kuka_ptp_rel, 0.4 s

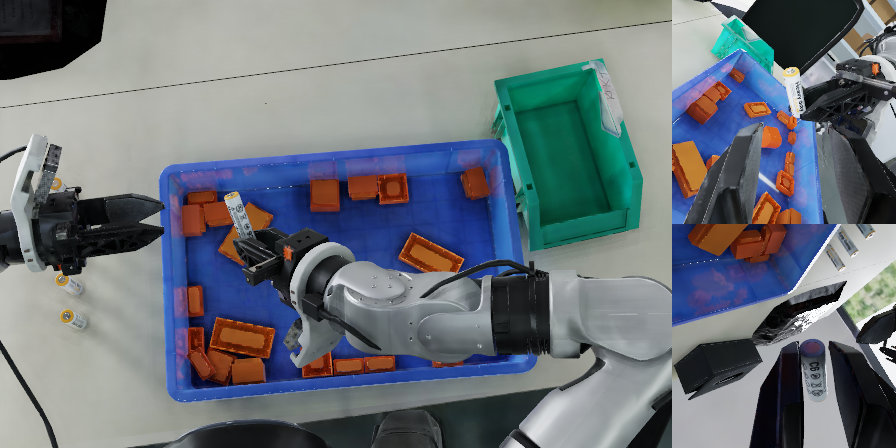R joints -95 -66 89 -41 -44 7 36, 272 18 157, 53 62 -58, -41 78 47, 15. L joints -60 69 -54 23 -89 32 -76, 297 105 180, 6 -100 -6, -75 -9 66, 36. Camera 75 -42 932, 26 -2 -97, -9 -100 0

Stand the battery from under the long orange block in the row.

R: PTP_REL {A1 1.09, A2 -0.60, A3 0.19, A4 2.69, A5 -6.08, A6 -2.70, A7 -8.57}
R: GRIP(0.0)
L: PTP_REL {A1 -1.73, A2 -1.94, A3 -0.54, A4 2.37, A5 -0.03, A6 2.02, A7 -1.43}
L: GRIP(36.3)
